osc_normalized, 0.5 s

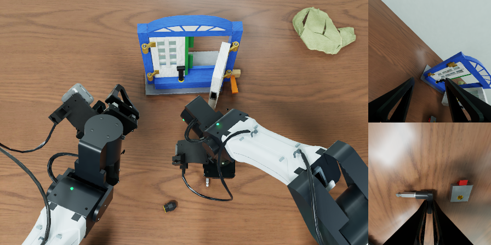R 253 -39 22, 2 1 -100, 100 -3 2, 9. L 336 183 210, 92 6 -39, 31 -73 61, 56. Camera 34 36 901, 34 0 -94, 0 -100 0

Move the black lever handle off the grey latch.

[-0.007, 0.006, 0.000, 0.002, 0.003, -0.002, 1.00, 0.000, 0.000, 0.000, 0.000, 0.000, 0.000, -0.22]
